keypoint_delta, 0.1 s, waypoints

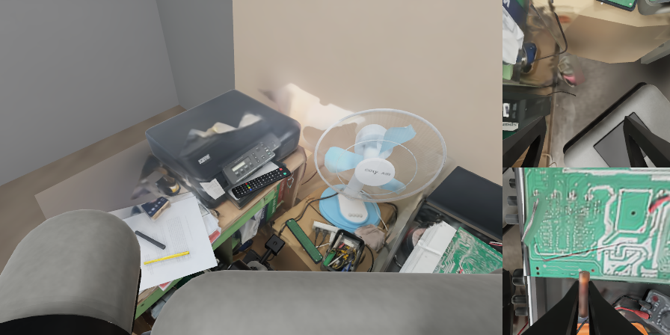R 558 600 118, -15 96 23, 67 -7 74, 7. L 56 762 286, 31 87 39, 76 1 -65, 66. Base. Camera 769, 1 73 68, 100 -2 0

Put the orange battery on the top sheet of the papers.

R481494524498498504490499496 L500500500503501497496500503 B500500500
